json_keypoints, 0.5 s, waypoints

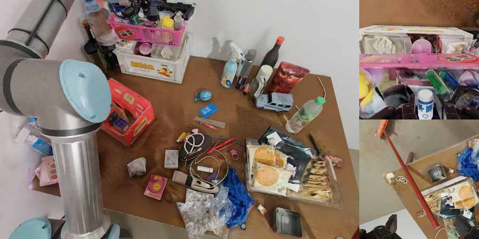R 372 -372 434, 47 -1 -88, 3 100 1, 87. L 812 624 333, 37 16 -92, -39 92 0, 36. Camera 231 5 809, 42 30 -86, 58 -81 0
{"right": {"points": [315.7, -371.1, 539.9, 370.0, -425.7, 433.3, 373.3, -318.3, 434.2]}, "left": {"points": [767.8, 605.0, 443.2, 800.7, 649.5, 333.1, 822.7, 598.2, 333.1]}}

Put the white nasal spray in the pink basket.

{"right": {"points": [315.7, -371.1, 539.9, 370.0, -425.8, 433.4, 373.3, -318.2, 434.2]}, "left": {"points": [753.1, 598.1, 482.6, 791.6, 645.2, 375.4, 813.8, 593.4, 375.4]}}
